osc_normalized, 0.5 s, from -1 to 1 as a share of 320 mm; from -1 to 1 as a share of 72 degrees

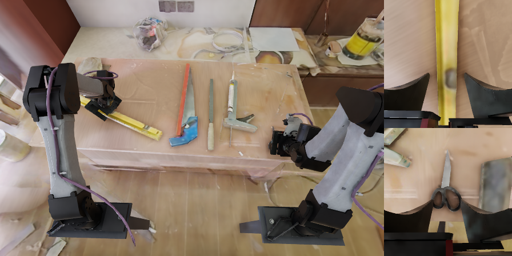R 303 -361 23, 68 -1 -74, -2 -100 0, 62. L 471 438 23, 24 54 -81, 91 -42 -1, 79. Camera -29 2 759, 49 2 -87, 2 -100 -1

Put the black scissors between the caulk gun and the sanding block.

[0.003, 0.000, 0.001, 0.000, 0.000, 0.000, -0.99, 0.003, -0.001, 0.001, 0.000, -0.001, 0.004, 0.15]
